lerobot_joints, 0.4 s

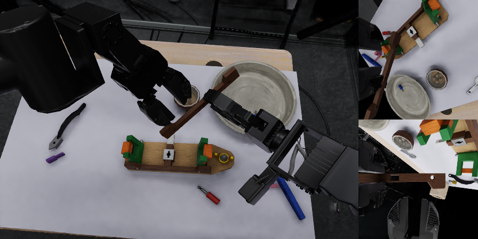R joints -110 -60 139 -137 28 30 -7, 455 -29 206, 61 73 -30, -7 42 90, 17. L joints -103 50 -94 -116 -150 -24 63, 419 47 228, -5 -46 -89, 81 -54 24, 30. Camera 155 21 759, 41 3 -91, 7 -100 0
{"right_j1.pos": -110.3, "right_j2.pos": -59.8, "right_j3.pos": 139.3, "right_j4.pos": -137.1, "right_j5.pos": 27.9, "right_j6.pos": 30.3, "right_j7.pos": -6.7, "right_grip.pos": 21, "left_j1.pos": -102.5, "left_j2.pos": 50.1, "left_j3.pos": -94.5, "left_j4.pos": -115.5, "left_j5.pos": -150.4, "left_j6.pos": -23.7, "left_j7.pos": 63.4, "left_grip.pos": 36}

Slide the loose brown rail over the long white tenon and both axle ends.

{"right_j1.pos": -110.3, "right_j2.pos": -59.8, "right_j3.pos": 139.3, "right_j4.pos": -137.1, "right_j5.pos": 27.9, "right_j6.pos": 30.3, "right_j7.pos": -6.7, "right_grip.pos": 0, "left_j1.pos": -103.1, "left_j2.pos": 48.9, "left_j3.pos": -91.4, "left_j4.pos": -119.0, "left_j5.pos": -138.5, "left_j6.pos": -44.5, "left_j7.pos": 55.9, "left_grip.pos": 37}
